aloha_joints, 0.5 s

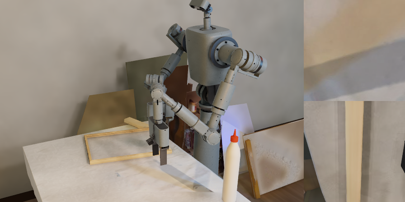R joints 140 -106 -138 -81 26 119 -27, 299 39 48, 0 0 -100, 100 -7 0, 65. L joints -118 -86 103 -111 -11 134 -19, 453 417 107, -4 1 -100, 0 -100 -1, 88. Camera 945 1679 875, -32 -88 -34, -94 34 0
[-2.058, -1.507, 1.800, -1.938, -0.197, 2.333, -0.324, 1.00, 2.439, -1.850, -2.404, -1.411, 0.448, 2.085, -0.467, 0.74]

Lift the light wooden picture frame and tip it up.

[-2.058, -1.507, 1.800, -1.938, -0.197, 2.333, -0.324, 1.00, 2.428, -1.824, -2.440, -1.379, 0.463, 2.019, -0.463, 0.34]
